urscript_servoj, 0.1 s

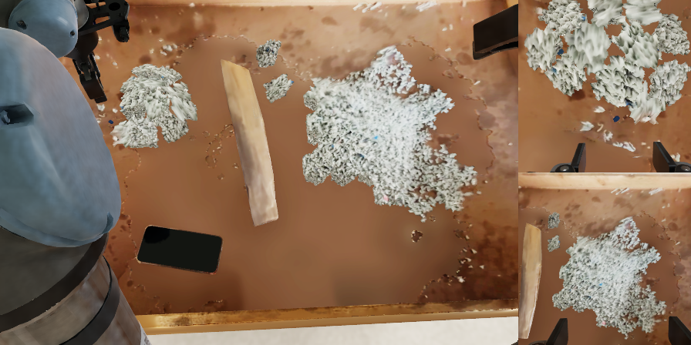R joints -71 -54 -112 -77 81 15, 380 -307 433, 49 0 -87, 1 -100 1, 88. L joints -76 -111 -99 -60 90 85, 607 262 115, 0 1 -100, -95 -31 0, 62. Camera 67 6 767, 46 -6 -89, -7 -100 3
servoj([-1.2430, -0.9394, -1.9513, -1.3376, 1.4130, 0.2644]) # right
rq_move(0) # right
servoj([-1.3289, -1.9371, -1.7212, -1.0559, 1.5780, 1.4899]) # left
rq_move(75) # left

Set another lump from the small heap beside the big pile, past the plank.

servoj([-1.3414, -1.9556, -1.7276, -1.0321, 1.5718, 1.4775]) # left
rq_move(44) # left
